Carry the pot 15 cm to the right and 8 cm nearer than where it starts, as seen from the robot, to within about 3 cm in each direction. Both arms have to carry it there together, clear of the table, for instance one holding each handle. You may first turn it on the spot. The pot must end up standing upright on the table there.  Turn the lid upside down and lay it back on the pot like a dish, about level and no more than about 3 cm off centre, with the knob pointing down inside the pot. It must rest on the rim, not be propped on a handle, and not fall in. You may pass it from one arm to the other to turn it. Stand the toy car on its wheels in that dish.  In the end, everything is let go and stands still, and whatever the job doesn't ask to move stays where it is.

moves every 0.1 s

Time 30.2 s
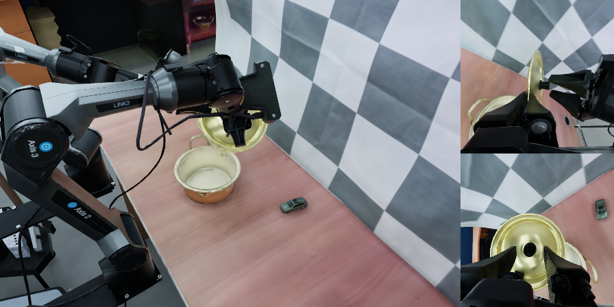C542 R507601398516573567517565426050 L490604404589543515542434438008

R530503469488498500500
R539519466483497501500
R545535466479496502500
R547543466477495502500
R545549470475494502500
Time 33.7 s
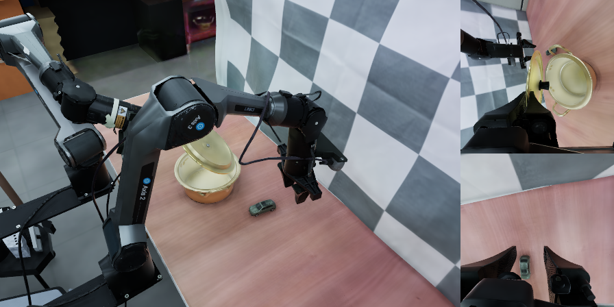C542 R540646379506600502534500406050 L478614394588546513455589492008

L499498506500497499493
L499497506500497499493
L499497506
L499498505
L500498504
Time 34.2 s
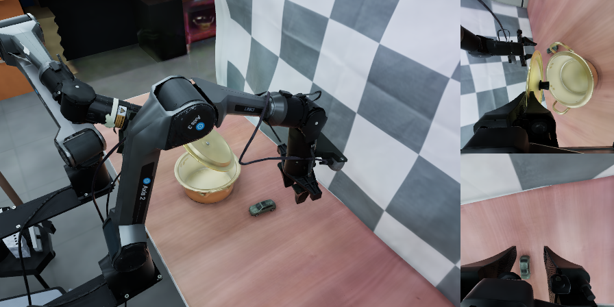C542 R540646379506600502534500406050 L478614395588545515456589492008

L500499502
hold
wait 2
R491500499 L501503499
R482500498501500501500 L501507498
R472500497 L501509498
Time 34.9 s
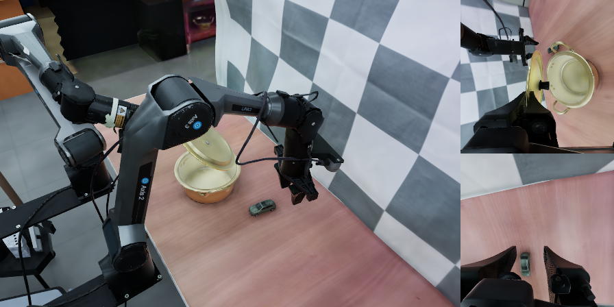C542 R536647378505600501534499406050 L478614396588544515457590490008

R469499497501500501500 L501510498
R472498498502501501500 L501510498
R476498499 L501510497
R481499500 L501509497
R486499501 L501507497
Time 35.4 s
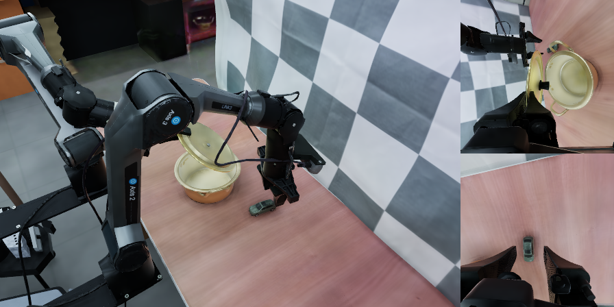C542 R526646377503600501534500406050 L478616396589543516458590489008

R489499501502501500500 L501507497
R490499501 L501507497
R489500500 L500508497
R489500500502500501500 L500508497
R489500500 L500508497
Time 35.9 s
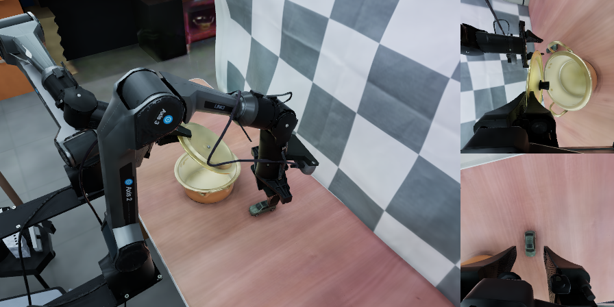C542 R523646377502600501534501406050 L478617396589543516458590489008

R490499501 L501508497
R492499501 L501507497
R495499501 L500505497
R497500501 L500504497
R497500501 L500504497
R497500501 L500504498
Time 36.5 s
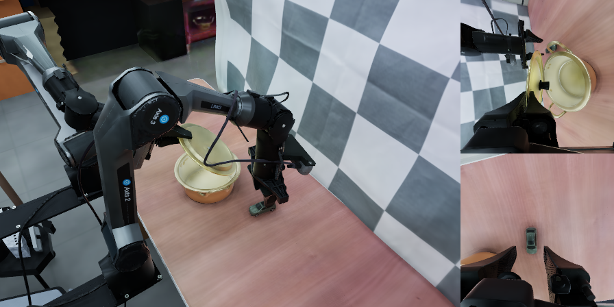C542 R521646377502600502534501406050 L478618395589544516458590490008

R497500501 L500504498
R498500501 L500503498
hold
hold
hold
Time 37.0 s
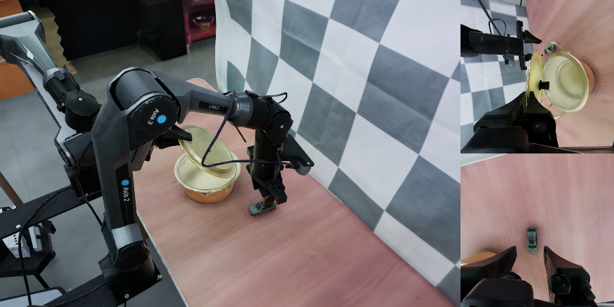C542 R521646377502600503534502406050 L478619395588544515457590490008

hold
R500507500499500502500 L502500501
R500514500497499504500 L505500502
R500520500496499505500 L506501502
R501522500496499506500 L505501503
R503519501497499505500 L504500502
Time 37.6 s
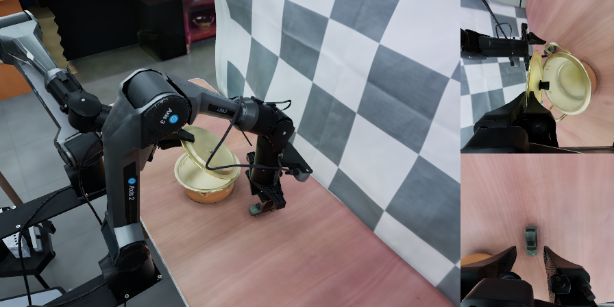C542 R519652377496600499534501406050 L480620395589544514456590491008

R504515501497498504500 L503500503
R504511501498498502500 L502499503
R504509501498498502500 L501499503
R504509501 L501500502
R504509501498498502500 L501500502
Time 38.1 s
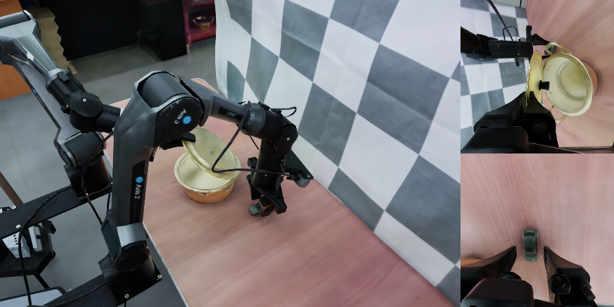C542 R520656377492600497534500406050 L480620395589544514457590491008

R503510501498498502500 L501501502
R504509501498498502500 L500501502
R503506501
R504503500
R503501500
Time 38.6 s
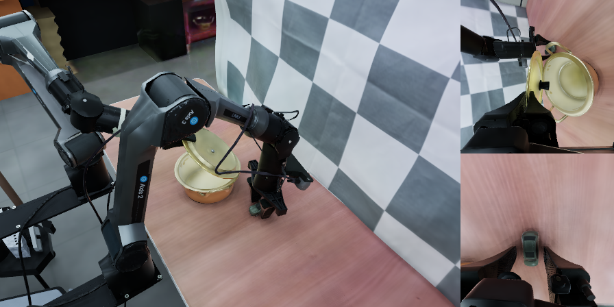C542 R520658377490599496535499406050 L481620395589544514457590491008

R503501500
R503501500
R503501500
R503501500
R502501500
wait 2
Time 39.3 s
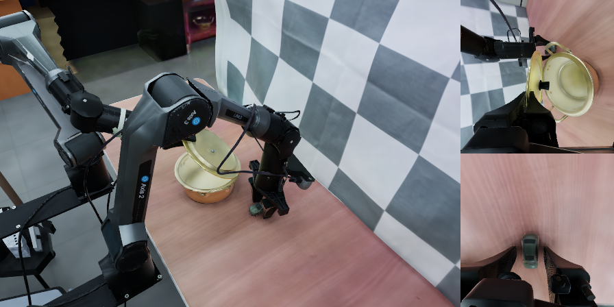C542 R521658377491599496536499407050 L481620395589544514457590491008

hold
hold
R500500500500500500460 L497503500500500500540
R500500500500500500460 L495506500500500500540
R500500500500500500464 L494507500500500500540
R500500500500500500475 L494505498500500499540
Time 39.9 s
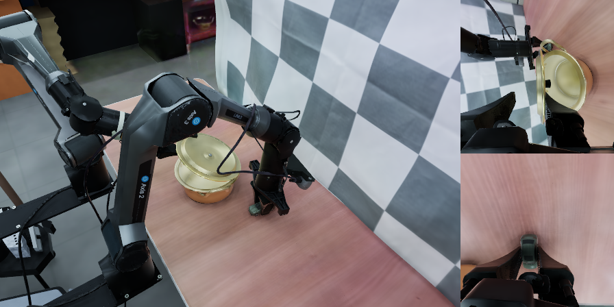C542 R521658377491599495536499407026 L479623396588545515455589491057

R500500500500500500475 L496504497499500499540
R500500500500500500475 L497505497499500500525
L499506497499500502508
L500507497499501504500
L501509497499501506500
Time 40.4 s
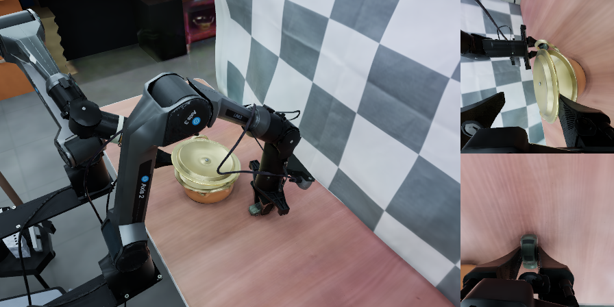C542 R521658377491599495536499407026 L477626396586548515453588490089

L501511497498501508500
L501514496498501510500
L502514495497501510500
L498510493496502510500
L494506492496502509500
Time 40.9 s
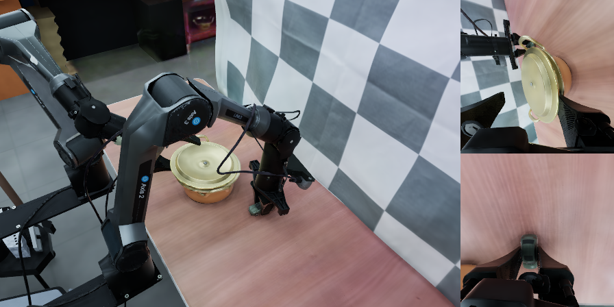C542 R521658377491599495536499407026 L476633396578560515441580489089

L492503491497502508500
L492503492497501508500
L492506493497501507500
L492507494497501506500
L495509495498501503500
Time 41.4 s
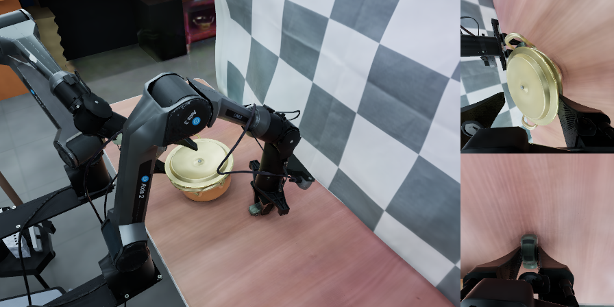C542 R521658377491599495536499407026 L473636395572568514434574487089

L497510495
L497510495
L497510495
L497511494
L497511494499503501500
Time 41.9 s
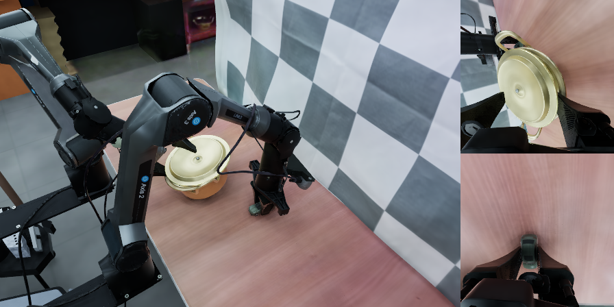C542 R521658377491599495536499407026 L472638396573567515435574485089

L498508500499500501500
L498506506499496501500
L499504518499491502500
L499503527499487502500
L497503535499483501500
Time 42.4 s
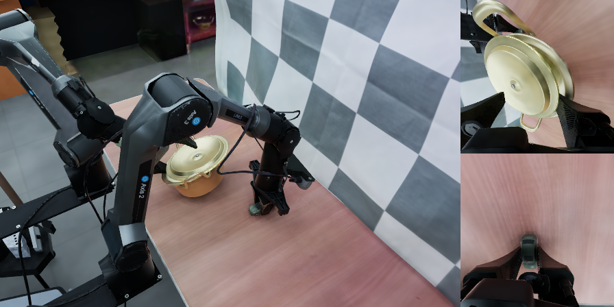C542 R521658377491599495536499407026 L472639402570568522436574478089

L496503537499482501500
L494500540498480500500
L493498542498479499500
L495498528499486499500
L495492526499486496500
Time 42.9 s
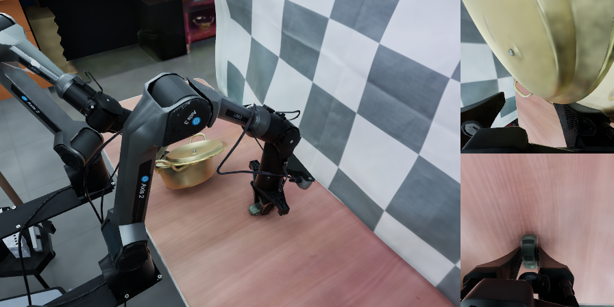C542 R521658377491599495536499407026 L469640417563568538444573462089

L495486530498484494500
L496487525499487494500
L495482527499486493500
L495478529499485491500
L496479525500487491500
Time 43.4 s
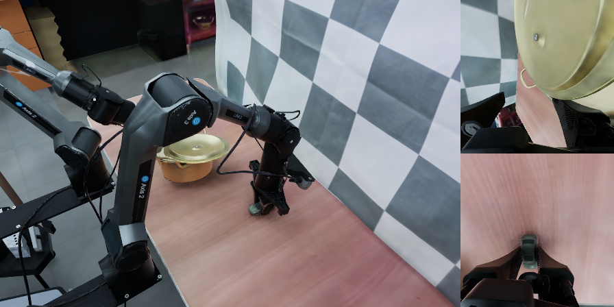C542 R521658377491599495536499407026 L466636428557565549457576450089

L495480522500489492500
L494480519501490492500
L495479519501491491500
L496480516501492492500
L499483511501494493500
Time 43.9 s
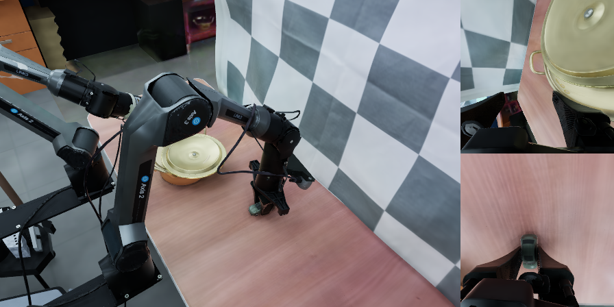C542 R521658377491599495536499407026 L462632436554561559472578445089

L502484508501496494500
L501484507501497494500
L501484508501497494500
L501484507501497494500
L502485506501498495500
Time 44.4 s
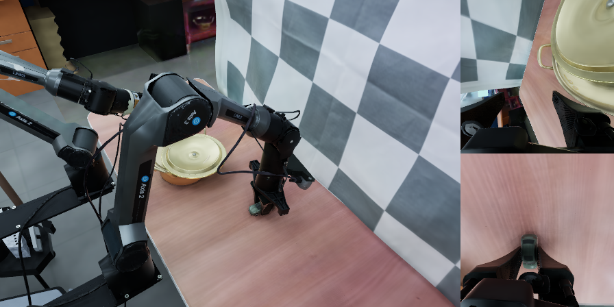C542 R521658377491599495536499407026 L460630440552558563479580444089

L502484505501498495500
L503486504501499495500
L504488501501500496500
L505490500500501496500
L506491499500501497500
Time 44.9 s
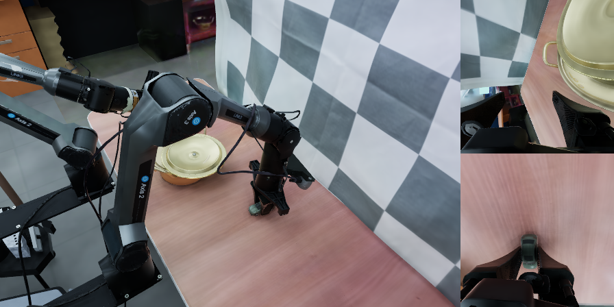C542 R521658377491599495536499407026 L459628441551557565482581444089

L506491499500501497500
L506491499501501497500
L505493499
L504495499
L502497499
